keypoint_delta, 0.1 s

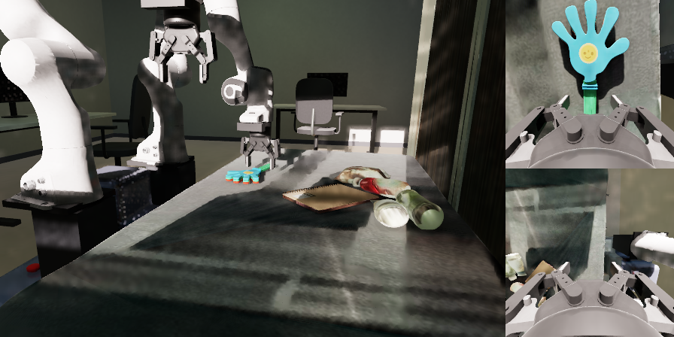R -149 -13 772, -2 100 1, -96 -2 28, 85. L 27 270 1181, 1 100 0, -87 1 48, 84. Camera 295, 0 23 97, 100 0 0

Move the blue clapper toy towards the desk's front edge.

L500500500536500480464500520
